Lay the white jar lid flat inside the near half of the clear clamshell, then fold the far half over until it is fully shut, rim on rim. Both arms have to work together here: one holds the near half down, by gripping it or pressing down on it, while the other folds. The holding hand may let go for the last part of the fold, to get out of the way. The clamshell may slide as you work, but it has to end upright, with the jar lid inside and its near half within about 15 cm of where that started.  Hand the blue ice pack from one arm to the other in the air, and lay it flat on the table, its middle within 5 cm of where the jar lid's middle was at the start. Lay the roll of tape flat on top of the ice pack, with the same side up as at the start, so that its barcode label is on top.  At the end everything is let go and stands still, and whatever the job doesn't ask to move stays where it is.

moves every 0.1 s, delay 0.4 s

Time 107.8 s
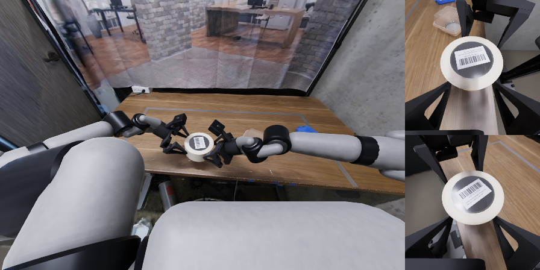C545 R507601332432564535547502588082e611543280 L486601339576565493491500400082e408548263

R494493502 L508494495500502497500
R494494501 L508494495500503497500
R494494501 L509495495500503497500
R494494501 L509495495500503497500
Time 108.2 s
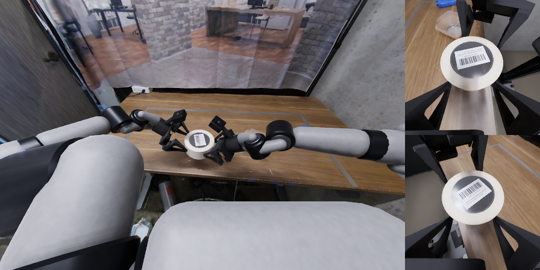C545 R507599332432564535547502588082e611540280 L487599338576565493491500400082e408545263

R494494501 L509495495500503497500
R494494501 L509495495500503497500
R494494501 L509495495500503497500
R494494501 L509495495500503497500
R494494501 L509495495500503497500
R494494501 L509495495500503497500 B503500495
R494494501 L509495495500503497500 B506501489
R494494501 L508495495500503497500 B509501484
R494494501 L509495495500503497500 B511502484
R494494501 L509495495500503497500 B512502481
R494494501 L508495495500503497500 B513502481
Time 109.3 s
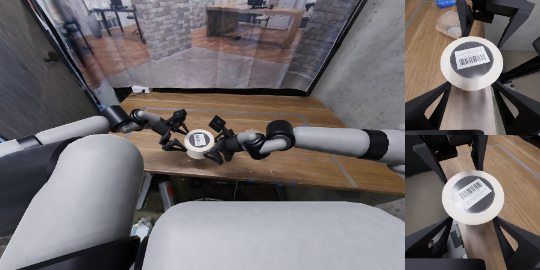C545 R507599332432564535548502588082e611540279 L487599339576565493491500400082e408545265

R494494501 L508495495500503497500 B513503482
R494494501 L509495495500503497500 B513503482
R494494501 L509495495500503497500 B513503482
R494494501 L509495495500503497500 B513503482
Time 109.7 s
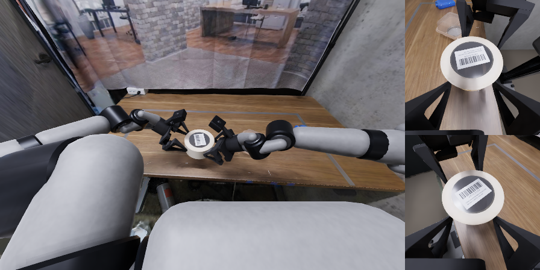C546 R507600330432564536549502587082e610540276 L487599336576565492490500401082e407545263

R494494501 L508495495500503497500 B513503481
R494494501 L508495495500503497500 B513503481
R494494501 L508495495500503497500 B513503481
R493494501 L508495495500503497500 B513503481
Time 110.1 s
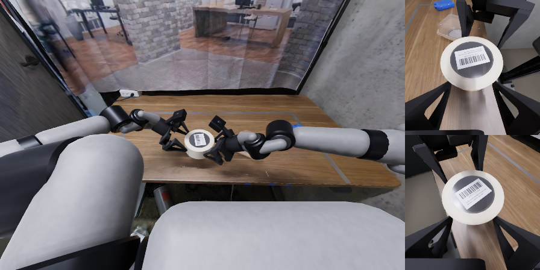C546 R511602331432564535548502588082e615543278 L491602337576565493491500400082e412548262

R494494501 L509495495500503497500 B513503482
R494494501 L509495495500503497500 B513503482
R493494501 L508495495500503497500 B513503482
R493494501 L508495495500503497500 B513503482
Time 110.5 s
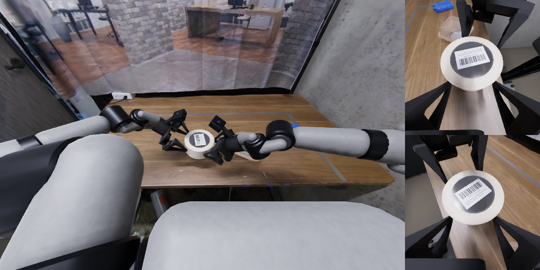C546 R509600331432564537549502587082e612541276 L489600337576565492490500401082e409546264

R493494501 L508495495500503497500 B513503482
R494494501 L508495495500503497500 B513503481
R494494501 L509495495500503497500 B513503481
R494494501 L508495495500503497500 B513503481
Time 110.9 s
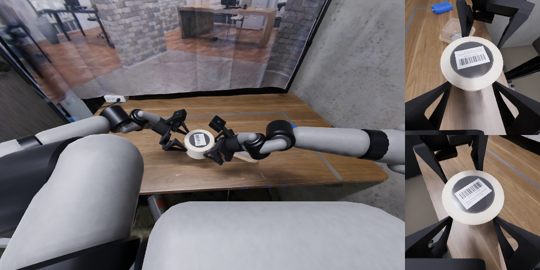C546 R508599330431564535546502589082e613540278 L488598336576565494492500400082e410544260

R493494501 L508495495500503497500 B513503482
R493494501 L508495495500503497500 B513503482
R494494501 L509495494500503497500 B513503482
R494494501 L509495495500503497500 B513503482
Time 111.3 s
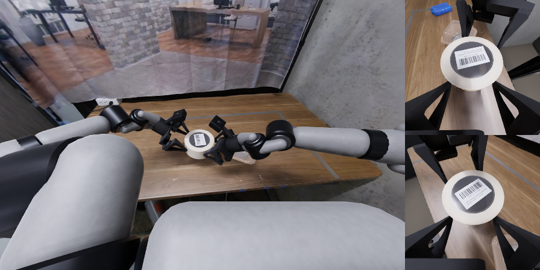C545 R509598330432564536549502587082e612539276 L488597337576565492490500401082e408543263

R494494501 L508495495500503497500 B513503482
R493494501 L508495495500503497500 B513503482
R493494501 L509495495500503497500 B513503481
R494494501 L509495495500503497500 B513503481
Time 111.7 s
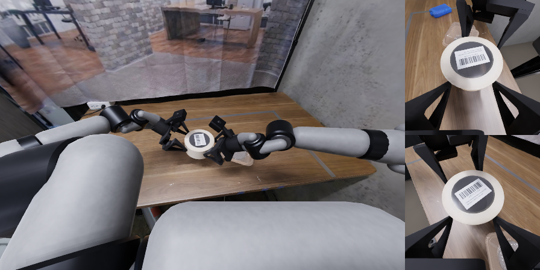C545 R509599331432564536548502587082e612540277 L489598337576565492490500400082e409544263

R494494501 L508495495500503497500 B512503481
R494494501 L508495495500503497500 B512503481
R493494501 L509495495500503497500 B512502482
R493494501 L508495495500503497500 B513502482
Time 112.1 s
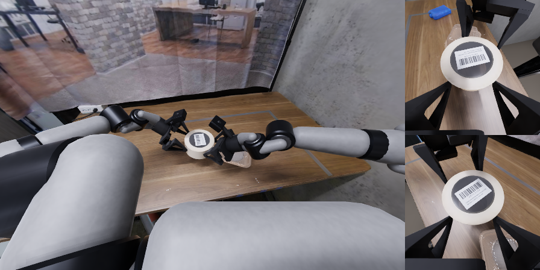C546 R509600331432564535547502588082e613540279 L488599337576565494492500400082e410545261

R494494501 L508495495500503497500 B513502482
R493494501 L508495495500503497500 B513502482
R493494501 L508495494500503497500 B513502482
R494494501 L509495495500503497500 B513502482
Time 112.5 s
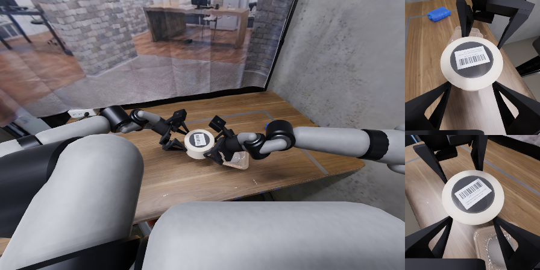C546 R509599331432564536548502587082e612540277 L488598337576565493490500400082e409545263

R494494501 L509495495500503497500 B513501481
R493494501 L508495495500502497500 B514501481
R494494501 L508495495500502497500 B514501482
R494494501 L509495494500503497500 B514501482
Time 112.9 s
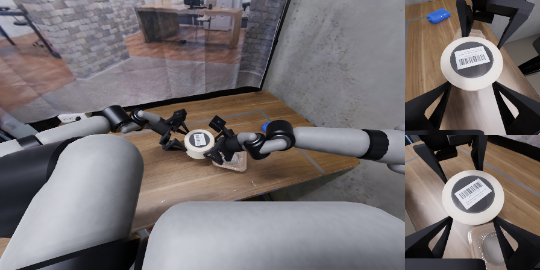C545 R508600331433564537549502587082e610540276 L487599338576565492489500401082e407545265

R494494501 L509495494500503497500 B513501482
R494494501 L509495495500503497500 B513501481
R494494501 L509495495500503497500 B513501481
R494494501 L509495495500502497500 B513502481
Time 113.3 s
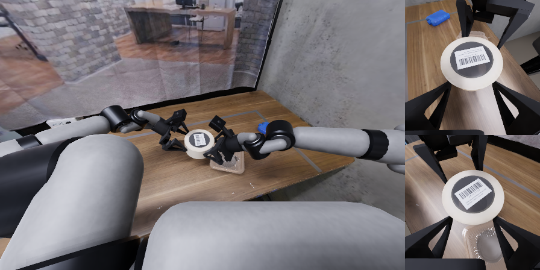C545 R507598331432564537549502587082e610539276 L486598337576565492490500401082e406544264

R494494501 L509495495500503497500 B513502482
R494494501 L509495495500503497500 B513502482
R494494501 L509495495500502497500 B513501482
R494494501 L509495494500503497500 B510501487
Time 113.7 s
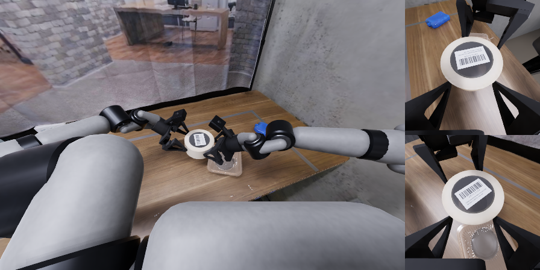C545 R505600332432564536548502588082e609540279 L485599339576565493490500400082e406545264

R494494501 L509495495500503497500 B507500493
R494494501 L509495495500503497500
R494494501 L509495494500503497500
R494494501 L509495494500503497500
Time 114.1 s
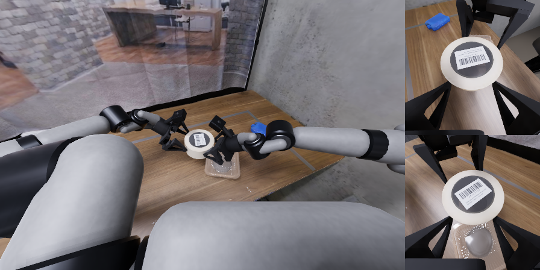C545 R510598330432564537549502587082e613539275 L490597336576565492489500401082e410543262

R494494501 L509495495500503497500
R500494504 L515495498500502497500
R507494508 L522495501500502497500
R518494514501497502500 L532495506500501498500
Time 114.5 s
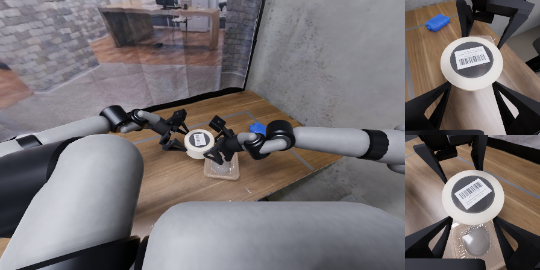C545 R507598327432564536548502588082e611538273 L487597334576565493491500400082e408545259

R524493517502496502500 L539495509
R520492516503497501500e504481490 L537494507500502497500
R519492516502497501500e502482492 L536494508500502496500
R522492518502497502500 L539495509499502497500e518518523
R524493517502496502500 L541494509500502497500e520516525
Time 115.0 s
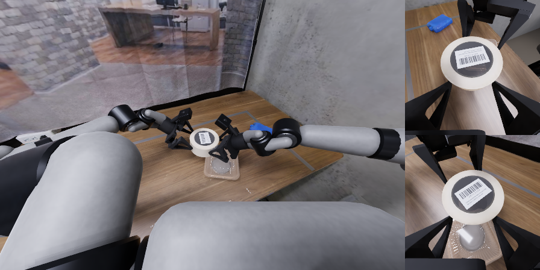C545 R516598331432564535547503588082e613534270 L495598337576565495493500400081e411551263

R523491518503496502500 L540492511501501497500
R524492518503496502500 L541494511501501497500
R523494517502496502500 L541495510500501497500
R523493517502496502500 L541495510
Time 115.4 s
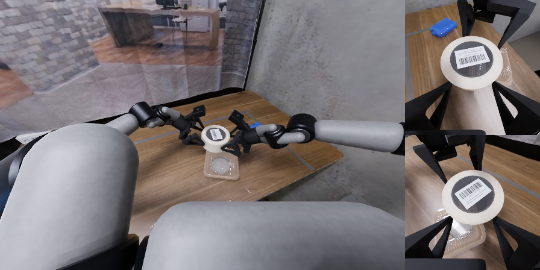C545 R527598337431564534546503589082e615528266 L506598343576565496495499400080e417560271

R523493517502496502500 L542495510500501498500
R522494516502496501500 L541495509
R521494517502496501500 L541495510500501497500
R521494517501496502500 L542495511500500497500
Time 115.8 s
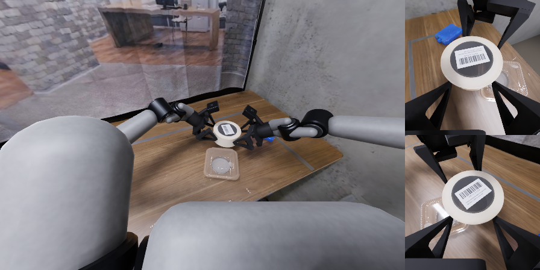C545 R540598344430564533544502590082e616525263 L519598349577564498497500400080e426565280

R521495516501496502500 L542495509
R521495515501496502500 L542494509500501498500
R521495516502495502500 L543494510
R519496516502495502500 L542494510501501498500
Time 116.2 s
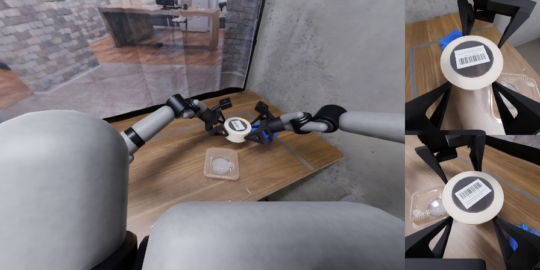C545 R553598351430564531542502591081e616525262 L531598356577564500500499400080e436568288

R517498516501495502500 L541496509501500498500
R517499516500495502500 L542497510
R515499514501495502500 L540496509500501498500
R513502514501495502500 L540499508
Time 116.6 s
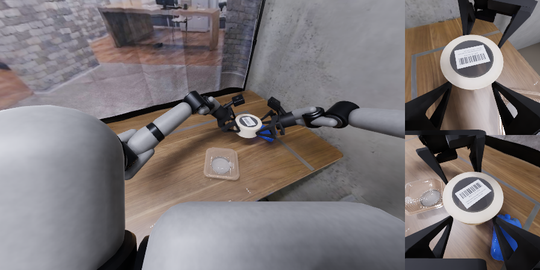C545 R566597357429564530540501592081e616526263 L545598362577564501502499400080e448569295

R514507514501495502500 L541503509501501498500
R506508510500495503500 L535502504
R505511510500495503500 L534504503501502498500
R506514511500495502500 L534506505502502498500
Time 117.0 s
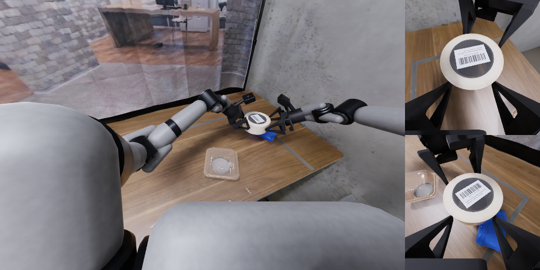C545 R578598364429564529538501592080e616530267 L557599368577563502504499400079e460568299

R503513509500496502500 L533503503501502497500
R500511507500496502500 L530499502501502497500
R498508507501496503500 L528497501501502497500
R495507506501496503500e495519508 L527494501502502496500
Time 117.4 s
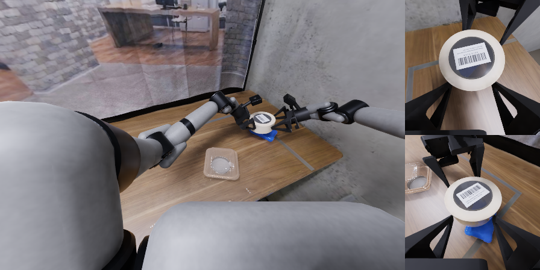C545 R587602369428564528536500593079e614535271 L566606372576565504506499400079e471568302

R493506505500496502500 L524493500502502496500
R491506504500496502500 L522493499501502497500
R490506502500496503500 L520492497501502497500
R489502503500496503500 L520489498502503496500
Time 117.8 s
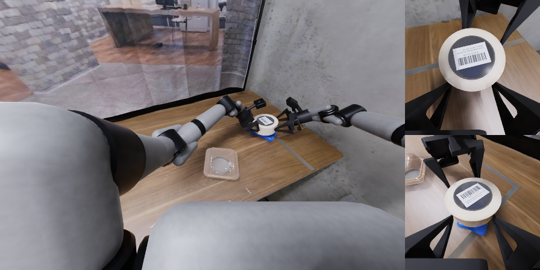C545 R593606371428564528536500593079e613541274 L571610374576565504507498400079e479566303

R489503503500496502500 L521489499502503496500
R489504503500495502500 L521490498502503496500
R489504502500495503500 L519490497501502497500
R487503500500495503500 L516490496501502497500
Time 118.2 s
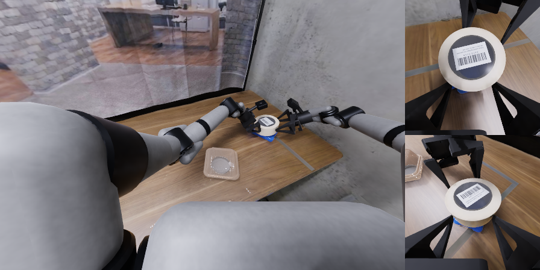C545 R595608372428564527536500593079e612544276 L574613375576565505508498400079e483565303

R485501500500496502500 L514490495501503497500
R484501500500496502500 L513490495501503497500
R484500501500496502500 L513490495501503497500
R484500500501496502500 L513490496501502497500
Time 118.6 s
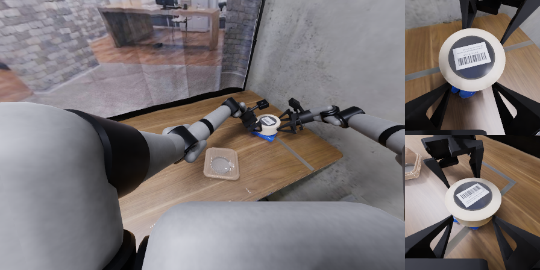C545 R597609374428564527535500594079e611546278 L576613377576565506508499400079e485564303

R484501500500496502500 L513490496501502497500
R484500501501496502500 L513490495501503497500
R484500500500496502500 L513490495501503497500
R484500500500496502500 L513490495501503497500
R484500500500496502500 L513490495501502497500
R484500500500496502500 L513490495501502497500
R484500500500496502500 L513490495501503497500
R484501500500496502500 L513489495501503497500
R484502500500496502500 L512490496501503497500
R483503501500496502500 L512491496501502497500
R482506502500496502500 L510493496501502497500
R480509502500496503500 L509494497501503497500
R480510501500496503500 L509494497501503497500
R481512500500496502500 L510496495500503497500
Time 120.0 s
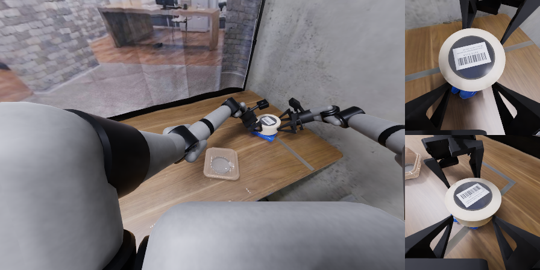C545 R597608374428564527535500594079e610546278 L576613377576565506508499400079e485564303

R482512499500496502500 L511497494500503498500
R481512499500496503500 L511497494500503498500
R482510498500496503500 L511496494500503498500
R481508498500495502500 L511495494500502497500
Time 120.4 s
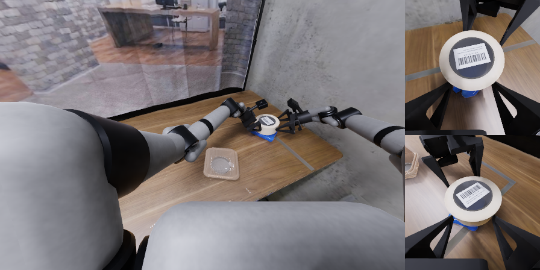C545 R597610375428563528535499594079e609547279 L575613378576564507508500400079e485564303

R484505499500495502514 L508494495500502497514
R486504498500495503511 L505496495500502498511
R493503497499496502507 L500495495500502498507
R501504495499497501500 L496495495500502498500
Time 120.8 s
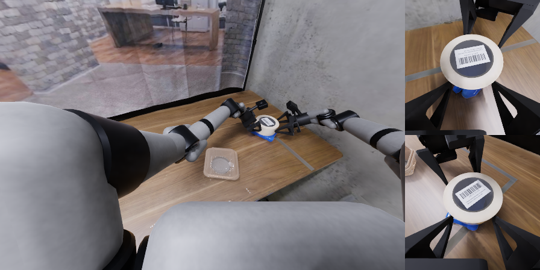C545 R597613375428563528536499593079e609549280 L575613378576564507508501400079e485564303

R510498494 L489490496
R517491493 L482487497
R521475493 L480475497
R523462493 L478467498
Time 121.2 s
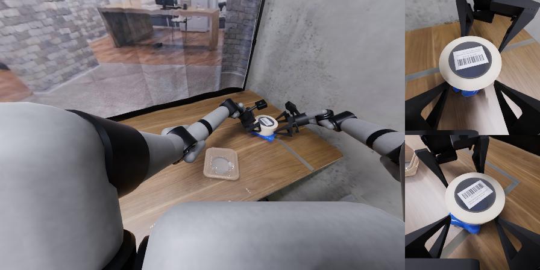C545 R595613374426562525532499595089e608549280 L574612378577563507507502400089e483565303

R518464495 L486466498
R509472497 L491474499
R503490496 L496488498
R500501495 L498497498
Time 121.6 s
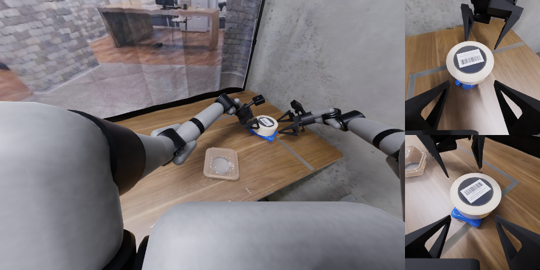C545 R602606371425561525532501595089e610547279 L567603377578562506507500400089e476566303

R499505496 L497502499
R499505497
R499504497
R500504497
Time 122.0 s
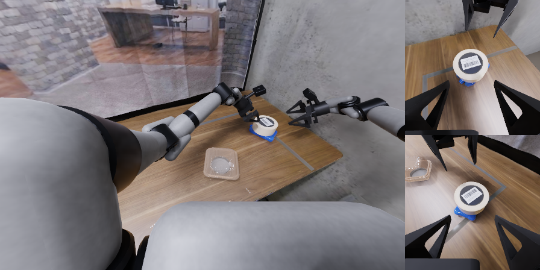C545 R605596372426562526532498595089e612541276 L566595376578562506506502400089e472563304

R500504498
R500503499
hold
hold
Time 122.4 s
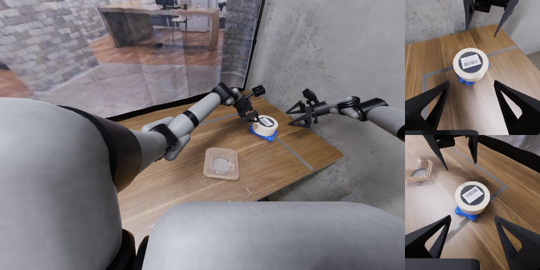C545 R605597371426562525531499595089e612541276 L566595376578562505506501400089e472563304

hold
hold
hold
hold
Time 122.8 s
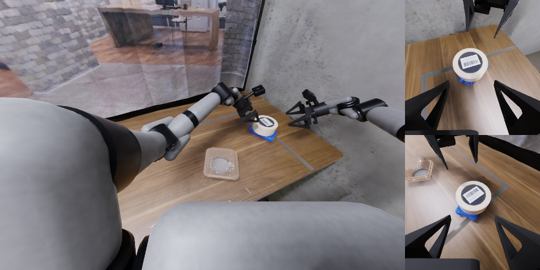C545 R604597371425562525531500595089e612542276 L566595376578562505506501400089e472563304

hold
hold
hold
hold
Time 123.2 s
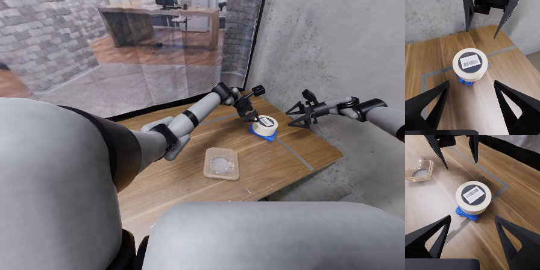C545 R604597371425562525531500595089e612542276 L566595376578562505506501400089e472563304

hold
hold
hold
hold
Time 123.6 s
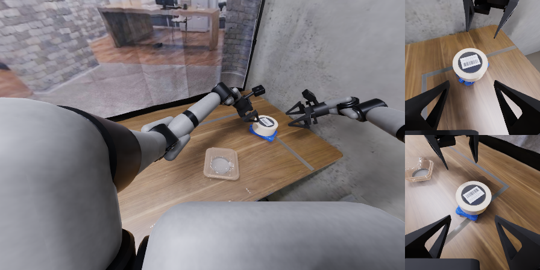C545 R604597371425562525531500595089e612542276 L566595376578562505506501400089e472563304

done
